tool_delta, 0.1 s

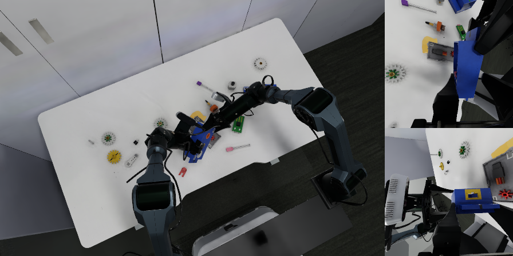R 92 1083 296, -73 53 -44, 51 84 17, 70. L 32 1081 243, 52 84 15, 76 -38 -53, 61. Camera 1229, 2 96 27, 100 -2 0

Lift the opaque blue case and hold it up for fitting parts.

R500500500500500500484 L501500503501500501499
